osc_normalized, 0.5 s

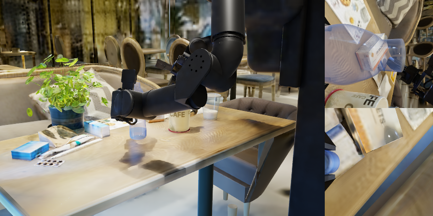R 570 -104 65, 44 23 -87, 65 -75 13, 32. L 368 239 99, 54 -77 -34, -82 -57 0, 63. Camera -578 1040 402, 70 -68 -23, -70 -71 0

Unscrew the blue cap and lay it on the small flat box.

[0.010, 0.007, -0.061, 0.000, 0.000, 0.000, 1.00, 0.000, 0.000, 0.000, 0.000, 0.000, 0.000, 0.59]
